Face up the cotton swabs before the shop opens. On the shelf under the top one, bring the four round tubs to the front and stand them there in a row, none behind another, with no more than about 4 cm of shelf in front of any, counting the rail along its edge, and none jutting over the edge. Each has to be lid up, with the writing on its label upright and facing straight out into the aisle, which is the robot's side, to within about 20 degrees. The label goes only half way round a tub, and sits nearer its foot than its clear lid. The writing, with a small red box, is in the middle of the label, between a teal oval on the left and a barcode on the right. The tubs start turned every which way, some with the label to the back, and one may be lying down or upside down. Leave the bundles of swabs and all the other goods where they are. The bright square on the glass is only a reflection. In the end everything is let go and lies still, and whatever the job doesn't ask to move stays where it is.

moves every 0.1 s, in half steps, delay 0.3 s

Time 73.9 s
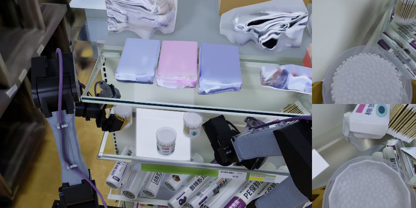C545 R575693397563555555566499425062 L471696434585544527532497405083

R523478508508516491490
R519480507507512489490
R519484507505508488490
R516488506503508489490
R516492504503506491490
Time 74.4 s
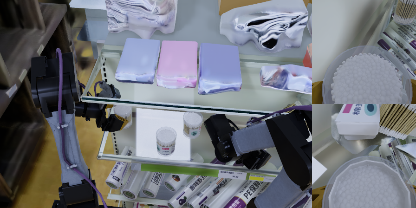C545 R577695398567556550560500420062 L471696434585544527532497405083

R516496504502506491490
R513496502502506493490
R513496500500506494490
R512496498498504494490
R511496497498504494490
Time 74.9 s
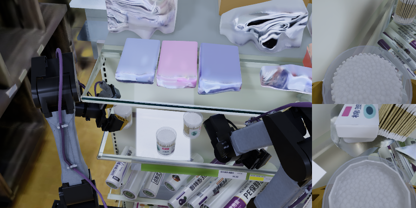C545 R578695398569553550558500419062 L471696434585544527532497405083

R511494497498504494490
R511496497498504494490
R511496497498504494490
R511496497498504494490
R511494497498504494490
R511494497498504494490
R511496497498504494490
R511496497498504494490
R511494497498504494490
R511494497498504494490
R511496497499504496490
R511496497499504496490
R511494497498504494490
R511496497498504494490
R511496497498504494490
R511496497498504494490
R511496497498504494490
R510496497498504494490
R510496497
R510496497
R508496498
R508494498
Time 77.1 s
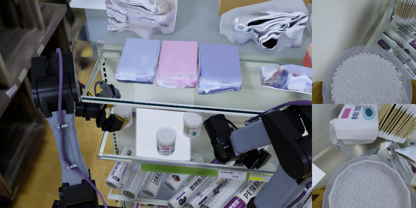C545 R579695399570552549558500418062 L471696434585544527532497405083

R508496498497502497523 L501500502502500499465
R508494498497502497523 L500500500500500500465
R508494498499502496516 L500500500499500498482
R506494498 L500500500499500498488
R506494498 L500500500499500498488
R506494498 L500500500499500498488
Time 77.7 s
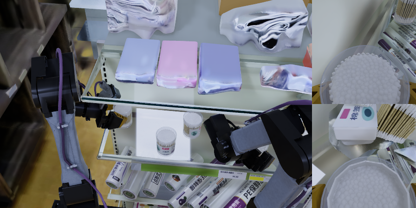C545 R579695398570552549557500418083 L471696435585544528532498405061

R506494498
R506494498
R500494494 L498490492
R493492490 L497480482499496498490
R486488488 L499476454498490494490
R481484485 L502474430498482492490
R484480490 L500480444498482492490
R484476490 L491478450500476494490
R483474486501504496500 L486476454503468495490
R483472486500504494500 L486476448503468497490
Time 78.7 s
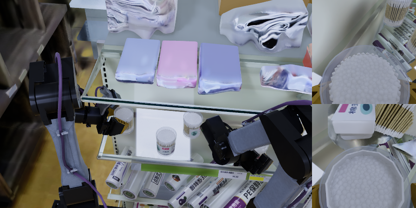C545 R576695396569553549558500418083 L474694422585544530536494407061

R477468478498498494500 L482474453502460501490
R471466467496494495500 L474474464504452505490
R472470469493478496500 L474474468500444506490
R478472477492466502500 L475474480498440507490
R478482482491458505500 L477476501495436506490
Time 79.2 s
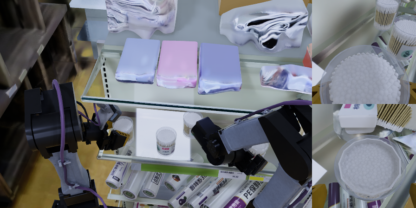C545 R571694393568555549559499419083 L473689408578543546553495415061

R471498480484448503500 L481482508493434504490
R457506488482442503500 L487490519487432500490
R450506494485440505500 L483496528485426498490
R447502497490438507500 L480506531484422496490
R444502500490436507500 L472512533485416498490
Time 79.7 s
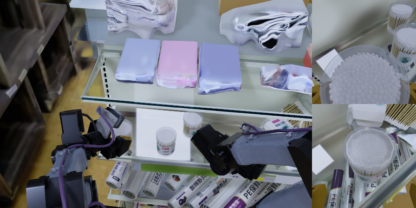C545 R567691389555558560574499433083 L474684403560544567574503432061

R442500503493436506500 L464508532492412500490
R442498507495434506500 L458498534500408500490
R438496510499434504500 L457488536506406500490
R433492514501434504500 L458474540513406500490
R427490522505432503500 L466456548523408499490
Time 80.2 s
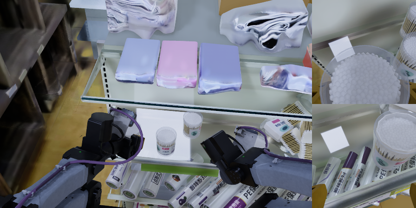C545 R559693387526565571594500466083 L480688403536554576591498459061

R420486526507432502500 L478436557534410494490
R414488541509432503500 L479440554539412492490
R405488552512430505500 L475450549539414490490
R410494569517432507500 L468462539541422490490
R412496581524432511500 L461474529538428493490
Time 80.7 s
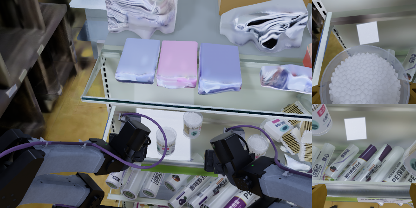C545 R550694389500567574600499501083 L478694404497561579600508497061

R425478571530446516500 L462478518532446496490
R431458577542446521500 L462484512529454500490
R440440585551446524500 L466484510528458502490
R454446575544456522500 L472484511523466506490
R455436564543460518500 L478480511521476506490
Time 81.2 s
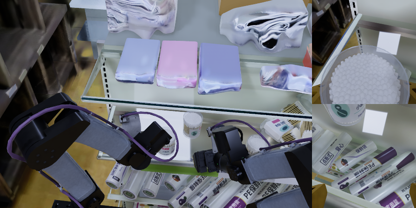C545 R542703397482571568596499527083 L475695407474554580596503529061

R453420558547462517500 L480480508517484507490
R459420558544466516500 L481482508514488511490
R467426556539472513500 L483482507512490513490
R468428554537474512500 L483484507513490515490
R469428549535476510500 L483484507513490515490
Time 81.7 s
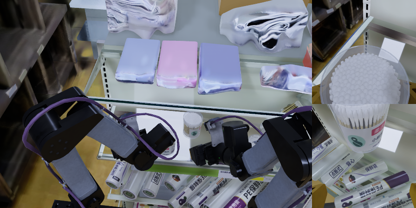C545 R539702406463560571590503544083 L474695407466551579591497541061

R473434544532478509500 L486484508512492513490
R475442535528482508500 L488488508510492512490
R477448528525486507500 L488492508510494512490
R478452525523488506500 L485498507510494512490
R480452525521488506500 L487500506510494512490
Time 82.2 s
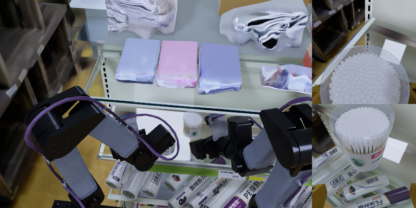C545 R537698411456553572586503550083 L473695407464549579591498542061

R482454522520490504500 L487500506508494512490
R482454524520490504500 L486500502505494511490
R482456524520490504500 L486500502505496511490
R482456524520490504500 L486500502505496511490
R482456524520490504500 L486500502505496511490
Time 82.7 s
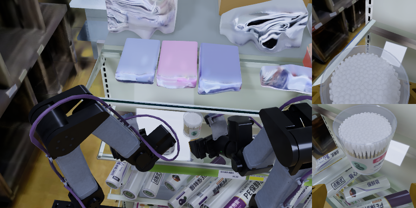C545 R537698411454552572585503552083 L473696408463547580590498543061

R482456524520490504500 L485500500503496511490
R482456524520490504500 L485500500503496510490
R485460521518492505500 L485500500503496511490
R489472514511494503500 L485500500503496511490
R495486506507498502500 L485500500503496511490
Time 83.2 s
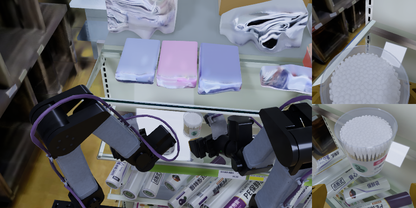C545 R536696412453549573584501554083 L473696408463547580590497543061

R499492502 L485500500503496511490
R499494502 L485500500503496511490
L487500500503496510490
L489500499502496508490
L491498498
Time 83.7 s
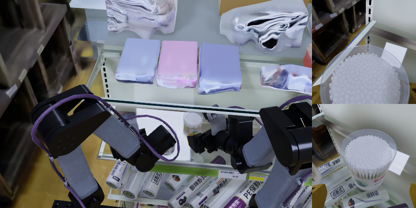C545 R535692414450544575583500555083 L473696408462546580590498543061

L493498498
L494498500
L494498500
L496498499
L496498499
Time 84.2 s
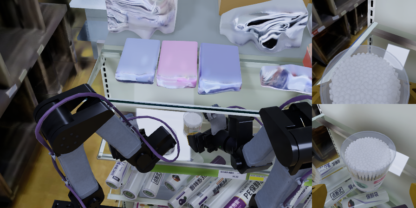C545 R535692414450544575583499555083 L472696408461545580590499544060

L494498500
L496498499
L496498499
L496498499
L496498499
L496498499501498502523
L496498499501498502523
L496498499501498502516
L496498499
L496498499
L496498499
R487506521 L496496499
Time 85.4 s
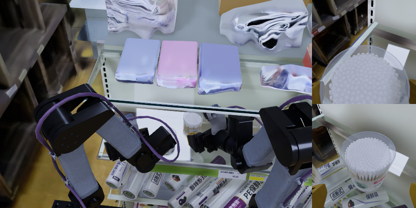C545 R535692414450544575583499555083 L472696408461545580590500544082

R473512544 L496496501
R469510555 L501496496
R468496560 L505494490
R476490553506504500500 L510492484
R481494548504506501500 L514488483
R489496533502506501500 L516482483
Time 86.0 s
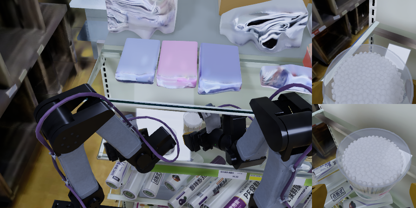C545 R531696419449546572582501558083 L472696408460545580589500545082

R496496520502506499500 L515478479
R500494513502506499500 L513476475
R502494512502506499500 L512476471505496503500
R501494510 L506464465507496502500
R499494511 L500452460509498502500
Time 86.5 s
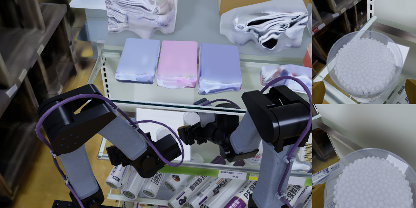C545 R528696424448545573582501558083 L475696403462546580590500543082

R499494511 L474434464514496498500
R499494511 L451420471519496494500
R501492510 L437408477522496491500
R502492512 L445432483518498499500
R501494510 L435444486515496508500
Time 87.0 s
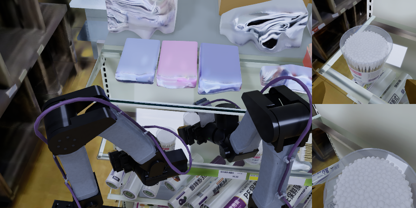C545 R528696424449545573582500557083 L476689396463545581590495544082

R500494508 L426448489516494510500
R500496508 L414438491519492507500
R500496508 L433448493515494508500
R500496508 L430446498510488514500
R500496508 L425444500508482519500
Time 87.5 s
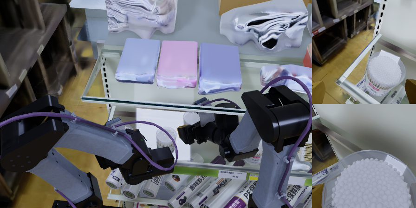C545 R528696425449545573582500557083 L467680393464540584588485545082

R500496508 L415434501507478517500
R500496506 L437442500507486517500
L439450498498488521500
L441456497490488524500
L436458496488486522500
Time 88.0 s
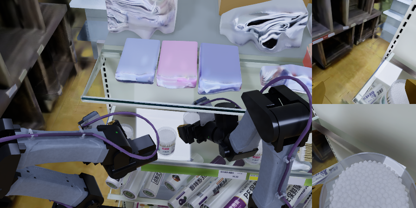C545 R528695425450545574583500556083 L452670393454534582580478555082

L453462497491490517500
L468472499490496516500
L478480503491498511500
L480482502493498506500
L484488503495498504500
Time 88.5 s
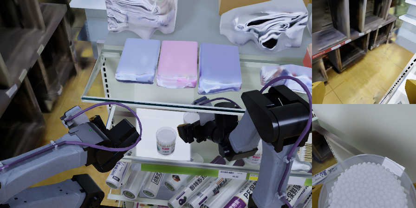C545 R528695426450545574583500556083 L441666391441533574576492564082

L490494503492500502500
L490496503
L490498501496500499500
L488500502496500499500
L495502504
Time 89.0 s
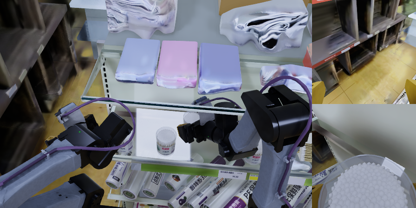C545 R528695426450545574583500556083 L436664390436533570574499568082

L502502506
L507500508
L507500508503504495500
L506500507503502495500
L506500507505502494500
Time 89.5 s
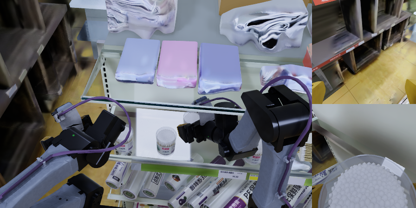C545 R528695426450545574583500556083 L434664389435534568572502569082

L506498505505502494500
L506498505503502495500
L506498505503502495500
L504498505503502495500
L504498505503502495500
L506498505505502494500
L506498505505502494500
L506498505505502494500
L504498505503502495500
L504498505503502495500
L506498505505502494500
L506498505505502494500
L506498505505502494500
L504498505505502494500
L504498505505502494500
L504498505505502494500
L506498505505502494500
L506498507505502494500
L506498505505502494500
L504498505505502494500
R500500500500500500465 L506498505505502494500
R500500500500500500465 L506498505505502494500
R500500500500500500482 L506498505505502494500
R500500500500500500488 L504498505505500494500
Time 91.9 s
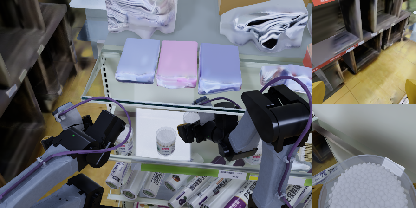C545 R528695426450545574583500556067 L434664389435534568573503568082

R500500500500500500488 L504498505505500494500
R500500500500500500488 L504498505505502494500
L506498505505502494500
L506498505505502494500
R502490493 L506498505505502494500
R504480486500502500490 L504498505505502494500
R508472458499512498490 L504498505505500494500
R513464433501520498490 L504498505505502494500
R514476437499520498490 L506498505505502494500
R527488437498526499490 L506498507505502494500
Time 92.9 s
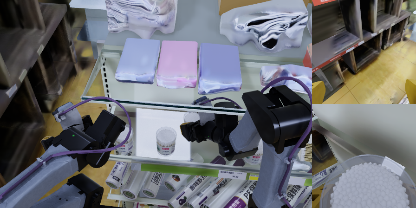C545 R528694425451545575584500555061 L434664389435534568573503568082

R537496435495534497490 L506498507505502494500
R540498425494534495490 L504498505505502494500
R549484429497542497490 L506498505505502494500
R564478435495550497490 L506498507505502494500
R560494450493542496490 L506498505505502494500
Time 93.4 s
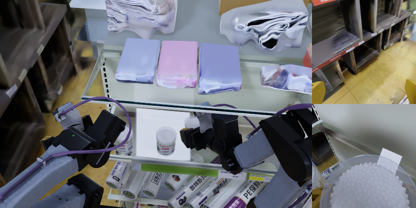C545 R528687410460544580589498545061 L434664389435534568573503568082

R578510453490548495490 L504498505505502494500
R593530449485554492490 L506498505505502494500
R593532449489558493490 L506498505505502494500
R592528458494562493490 L506498505505502494500
R573534478493566492490 L504498505505500494500
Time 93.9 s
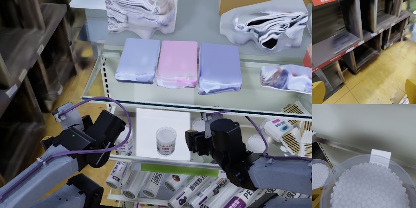C545 R534679402476542588596500527061 L434664389435534568573503568082

R556534491493568492490 L504498505505500494500
R537518512500568494490 L504498505505502494500
R523500527505570496490 L506498505505502494500
R521494529513568500490 L506498507505502494500
R523496527515568502490 L506498505505502494500
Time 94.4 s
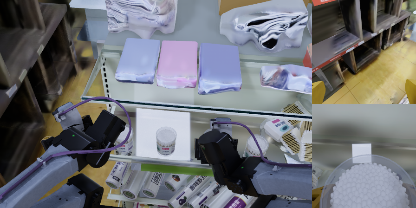C545 R542684396504547588600497496061 L434664389435534568573503568082

R536514516513564500490 L504498505505502494500
R542524508509558495490 L506498505505502494500
R544516499508542493490 L506498505505502494500
R544512495505536490490 L506498505505502494500
R543510491505530488490 L504498505505500494500
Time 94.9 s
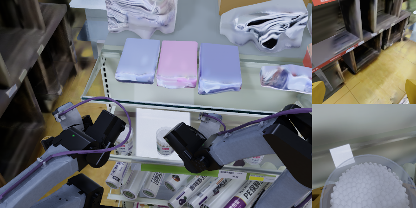C545 R540688403537548580591500458061 L434664389435534568573503568082

R540512494504528486490 L504498505505500494500
R539512492502520485490 L504498505505502494500
R539508490501514483490 L506498507505502494500
R535504492501510483490 L506498507505502494500
R533506492501508481490 L506498505505502494500
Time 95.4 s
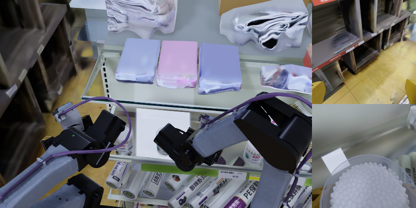C545 R541692403546548575584504446061 L434664389435534568573503568082

R533508492501508481490 L506498505505502494500
R534508494501506481490 L506498505505502494500
R532504495501506483490 L504498505505500494500
R532500495501506483490 L504498505505500494500
R533500492501506481490 L504498505505502494500
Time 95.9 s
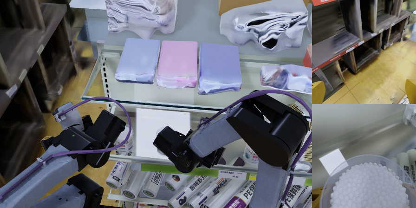C545 R542694403548548573582504443061 L434664389435534568573503568082

R533500492501506481490 L506498507505502494500
R533500492501506481490 L506498507505502494500
R531498493501504483490 L506498507505502494500
R532498495501504483490 L506498505505502494500
R531498493501504483490 L506498505505502494500
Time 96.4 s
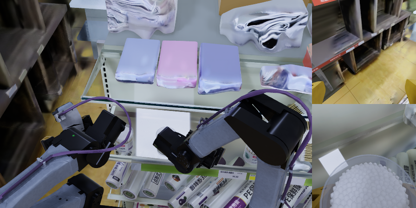C545 R542695403548548573582504443061 L434664389435534568573503568082

R533498492499506482490 L506498505505502494500
R535498492499506482490 L504498505505500494500
R533498492499504482490 L504498505505500494500
R533498492499504482490 L504498505505502494500
R533498492499504482490 L506498505505502494500
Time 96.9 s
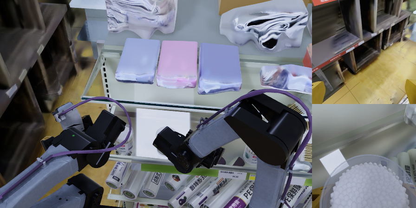C545 R541695403548548574582505443061 L434664389435534568573502568082

R533498492499504482490 L506498505505502494500
R533498492499506482490 L506500505503502495500
R535498492499504482490 L504500505503502495500
R533498492499504482490 L504498505503502495500
R533498492499504482490 L506500505503502495500
R533498490499504482490 L504498505503502495500
R534498490498504480490 L504498505503502495500
R534498490499504482490 L504498505503502495500
R533498492499504482490 L504498505503502495500
R533498492499504482490 L503498503505500494500
R533498490499504482490 L503498503
R534498490498504480490 L503500503
R534498490499504482490 L503500503
R533498492499504482523 L503500503
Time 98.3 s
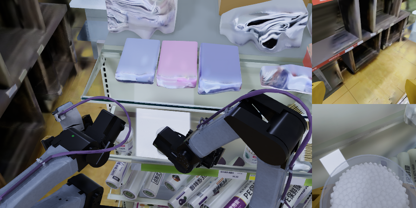C545 R541695403548548574582505443061 L434664390435534568573502568082

R533498492499504482523 L503500503
R533498490499504482516 L503500503
R534500490499504482500 L503500503
R533500490499504482500
R533500490499504482500
R533500490499504482500
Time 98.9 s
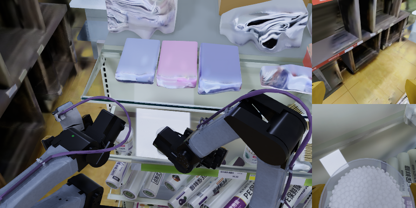C545 R541695403548547574582505443083 L434664390436534569573501568082

R533500490497504482500
R529500485497504482500
R525500480497504482500
R520496475497504482500
R516494470496504480500
R510490465496504480500
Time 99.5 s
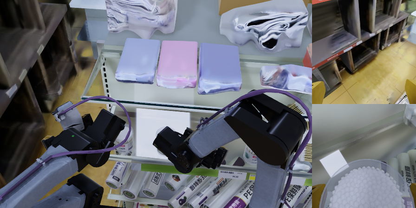C545 R542694403548547574582506443083 L434664390436534569573500568082

R511490461496504478500
R514488456495504476500
R516488456495504476500
R516472443497502478500
R517460430498498480500
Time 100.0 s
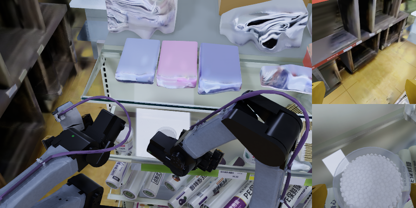C545 R537693399547548574581508443083 L434664390436534569573499568082

R549436420499496482500
R582414419502494485500
R623400429503498489500
R613434447498500480500
R622446455494502473500
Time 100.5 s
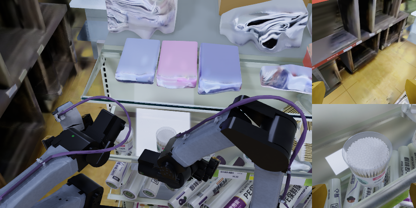C545 R534686389542547577583513446083 L434664390436534569573499568082

R630448461493504469500
R653434460491508471500
R650436463489510472500
R642452465483512463500
R628470466477510459500
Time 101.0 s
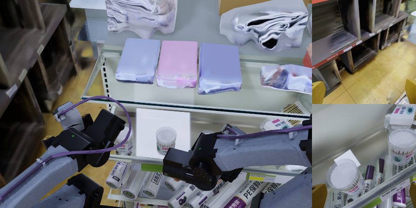C545 R548673382539547579581522447083 L434664390436534569573499568082

R622480461473512458500
R614484457470514463500
R604490456467512466500
R576498462469508472500
R558500464470504476500
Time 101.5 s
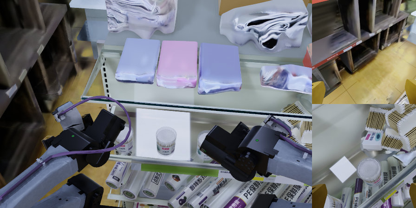C545 R573661377550547573573524435083 L434664390436534569573499568082

R543502468473502481500
R541500469477504486500
R539498471479506487500
R532498476482504489500
R527500477483502491500
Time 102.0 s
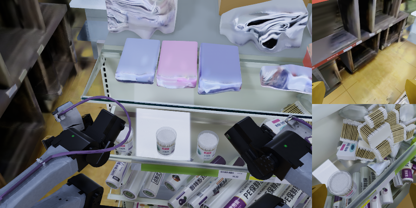C545 R583660373559549564568512428083 L434664390436534569573499568082

R521500481485502492500
R520498483488502495500
R519498486490502495500
R517498487493502496500
R510498491493500496500
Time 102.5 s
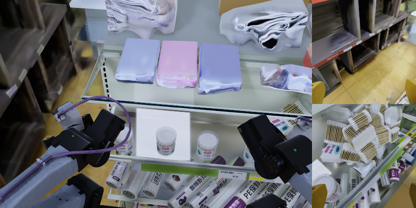C545 R589659369565551557564504424083 L434664390436534569573499568082

R506500492493498498500
R505500494495498497500
R505500494
R505500494
R505500494
